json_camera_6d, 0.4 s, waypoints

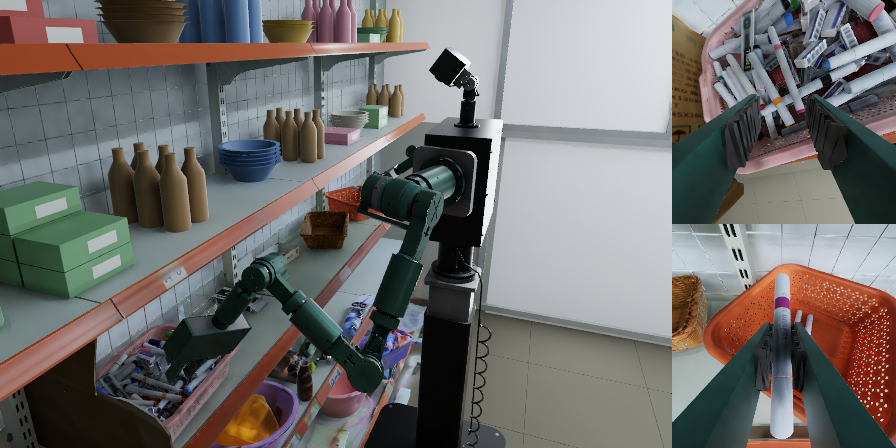R 147 -157 2300, -74 46 50, 36 -35 86, 15. L -327 312 1046, -59 71 38, 59 6 81, 36. Camera 779, 0 -94 -34
{"right": {"position": [0.147, -0.157, 2.300], "rotation": [-0.569, -0.817, -0.094, 0.364, -0.352, 0.862], "gripper": 0.015}, "left": {"position": [-0.327, 0.312, 1.046], "rotation": [-0.549, -0.703, 0.452, 0.589, 0.059, 0.806], "gripper": 0.036}}

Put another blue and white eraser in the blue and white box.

{"right": {"position": [0.156, -0.166, 2.321], "rotation": [-0.549, -0.835, -0.041, 0.426, -0.322, 0.846], "gripper": 0.000}, "left": {"position": [-0.335, 0.319, 1.026], "rotation": [-0.483, -0.725, 0.490, 0.655, 0.072, 0.752], "gripper": 0.037}}
